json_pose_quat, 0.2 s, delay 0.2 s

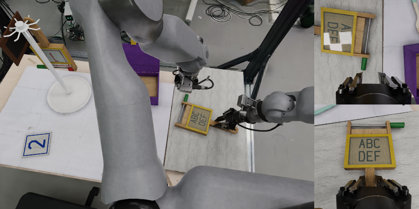R 394 -29 16, 8 48 -87, 98 -18 0, 22. L 499 127 96, 20 -1 -98, 3 100 0, 36. Camera 6 173 872, 46 7 -88, 15 -99 0
{"right": {"position": [0.394, -0.029, 0.016], "rotation": [0.164, -0.742, -0.620, -0.194], "gripper": 0.022}, "left": {"position": [0.499, 0.127, 0.096], "rotation": [0.098, 0.016, 0.995, -0.004], "gripper": 0.036}}

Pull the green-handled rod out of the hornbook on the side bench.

{"right": {"position": [0.395, -0.027, 0.016], "rotation": [0.162, -0.742, -0.621, -0.195], "gripper": 0.000}, "left": {"position": [0.505, 0.110, 0.083], "rotation": [0.102, 0.054, 0.993, -0.009]}}
